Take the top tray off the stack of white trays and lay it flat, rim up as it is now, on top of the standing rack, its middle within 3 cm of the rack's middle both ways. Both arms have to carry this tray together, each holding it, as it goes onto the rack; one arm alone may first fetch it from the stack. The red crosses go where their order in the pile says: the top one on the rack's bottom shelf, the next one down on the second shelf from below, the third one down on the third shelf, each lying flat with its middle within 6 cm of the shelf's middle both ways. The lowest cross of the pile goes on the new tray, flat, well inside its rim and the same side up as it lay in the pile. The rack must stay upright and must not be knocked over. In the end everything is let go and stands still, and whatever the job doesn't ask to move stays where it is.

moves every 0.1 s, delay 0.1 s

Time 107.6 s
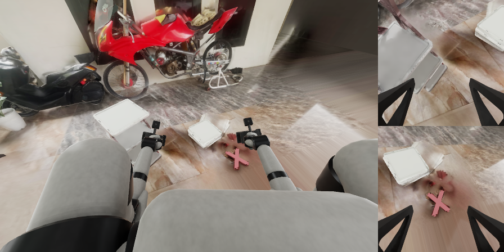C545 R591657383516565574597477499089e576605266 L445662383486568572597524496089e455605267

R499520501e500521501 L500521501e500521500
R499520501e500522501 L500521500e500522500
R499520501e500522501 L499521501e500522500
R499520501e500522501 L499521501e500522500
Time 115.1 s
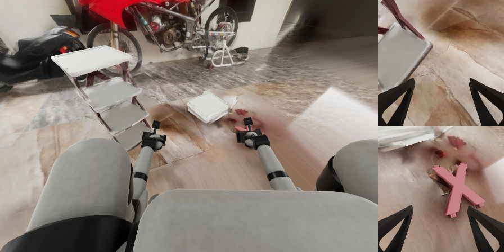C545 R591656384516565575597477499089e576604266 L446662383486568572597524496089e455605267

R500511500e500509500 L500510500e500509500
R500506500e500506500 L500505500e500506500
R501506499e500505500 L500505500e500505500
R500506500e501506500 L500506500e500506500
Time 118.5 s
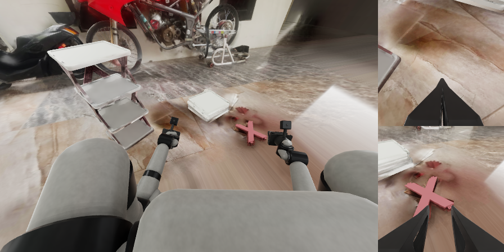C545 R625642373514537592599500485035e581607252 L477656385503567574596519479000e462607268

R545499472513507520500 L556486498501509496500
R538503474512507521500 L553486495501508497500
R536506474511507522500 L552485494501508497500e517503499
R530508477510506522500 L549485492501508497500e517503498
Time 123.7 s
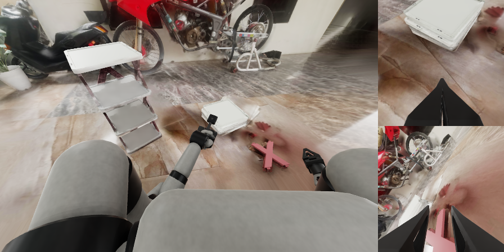C545 R658648346520512597561576478035e581606253 L530642374533564569587507451000e475608268

B517491513
B517490513
B518490513
B518490513
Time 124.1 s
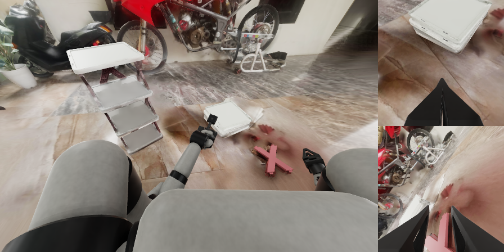C545 R658648346520512597561576478035e581606253 L530642374533564569587507451000e475608269

B518491513
B517491513
B517491513
B517491513
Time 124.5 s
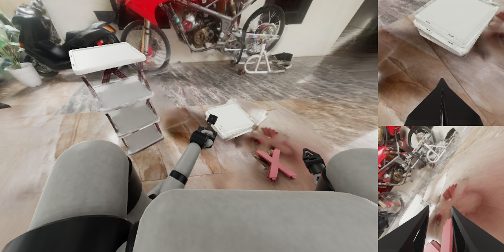C545 R658648346520512597561576478035e581606253 L530642374533564569587507451000e475608268

B517491513
B517491513
B517491513
B517491513
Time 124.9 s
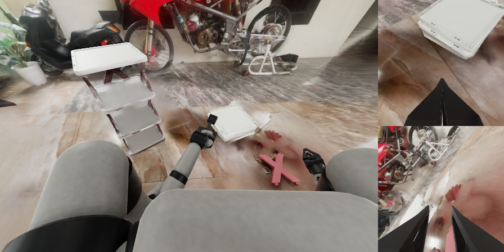C545 R658648346520512597561576478035e581606253 L530642374533564569587507451000e475608268

B518491514
B518490514
B518490513
B517490513
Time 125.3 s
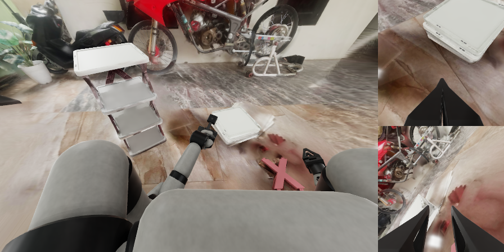C545 R658648346520512597561576478035e581606253 L530642374533564569587507451000e475608268

B517491513
B517491513
B517491513
B517491513
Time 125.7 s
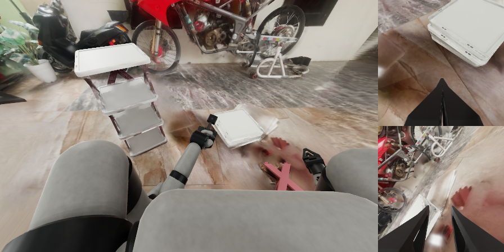C545 R658648346520512597561576478035e581606253 L530642374533564569587507451000e475608268

B517491513
B517491514
B517491513
B517490513
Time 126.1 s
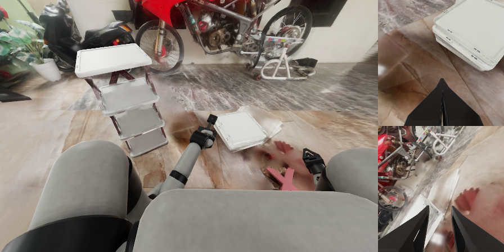C545 R658648346520512597561576478035e581606253 L530642374533564569587507451000e475608268

B517490513
B517490514
B517491514
B517491513
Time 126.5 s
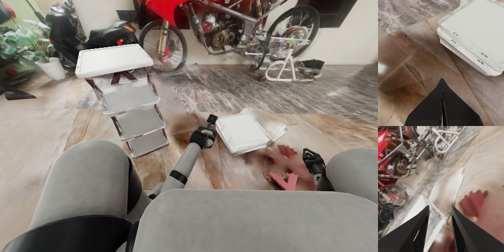C545 R658648346520512597561576478035e581606253 L530642374533564569587507451000e475608268

B517491513
B517491513
B517490513
B517490513
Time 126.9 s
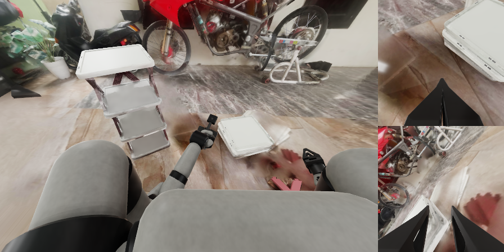C545 R658648346520512597561576478035e581606253 L530642374533564569587507451000e475608268

B517490513
B517491513
B518491513
B517491513
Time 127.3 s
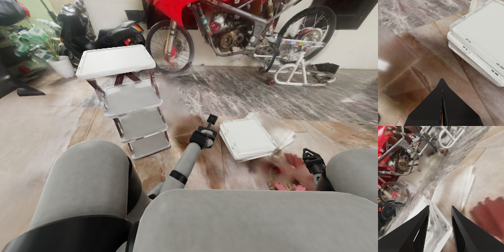C545 R658648346520512597561576478035e581606253 L530642374533564569587507451000e475608268

B517491513
B517491513
B517491513
B517490513
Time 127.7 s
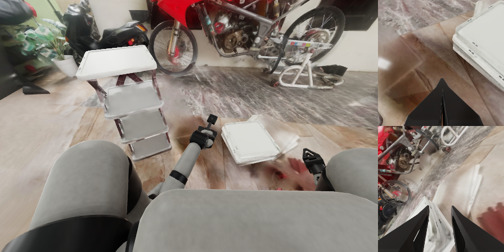C545 R658648346520512597561576478035e581606253 L530642374533564569587507451000e475608268

B517490514
B517490513
B517491513
B517491513
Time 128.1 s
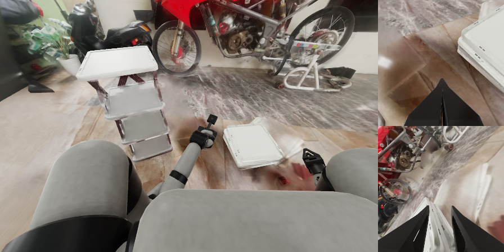C545 R658648346520512597561576478035e581606253 L530642374533564569587507451000e475608268

B517491514
B518491514
B518491513
B518491513
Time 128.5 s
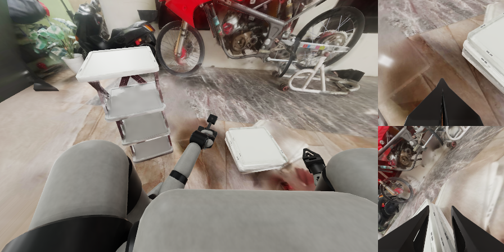C545 R658648346520512597561576478035e581606253 L530642374533564569587507451000e475608268

B513494509
B509496505
hold
hold
